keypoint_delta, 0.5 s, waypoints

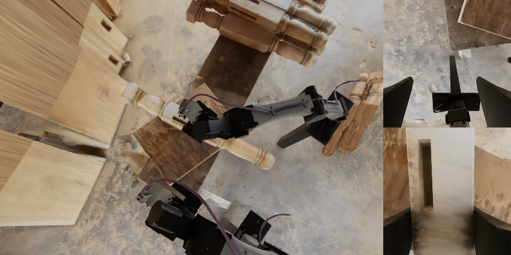R 11 1062 240, -64 69 35, 47 -1 88, 67. L -44 918 -52, -39 88 29, 60 0 80, 87. Camera 1239, 0 98 21, 100 0 0

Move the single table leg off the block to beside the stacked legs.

R588503675517500525474502455 L500500500
